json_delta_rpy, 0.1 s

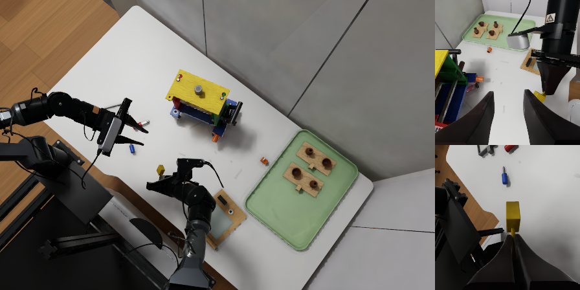R 184 -33 167, -12 66 -74, 56 -57 -60, 4. L 236 67 296, 31 -77 -56, -94 -35 -5, 32. Camera 204 -239 1191, 16 14 -98, 64 -77 0

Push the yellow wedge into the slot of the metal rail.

{"right": {"position": {"x": 1.6, "y": 2.8, "z": 4.4}, "rotation": {"roll": 0.8, "pitch": -3.0, "yaw": 2.5}, "grip": 0.00}, "left": {"position": {"x": -8.0, "y": 4.6, "z": 0.2}, "rotation": {"roll": 1.2, "pitch": -1.0, "yaw": -2.3}, "grip": 0.31}}
